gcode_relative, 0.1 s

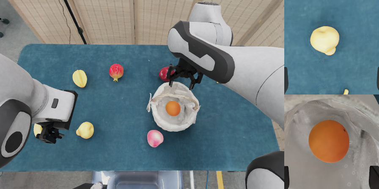R 544 -164 183, -42 4 -90, -10 -99 0, 76. L 332 240 317, -2 0 -100, -100 3 2, 85. Camera 236 -2 840, 36 0 -93, 7 -100 2

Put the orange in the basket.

M2
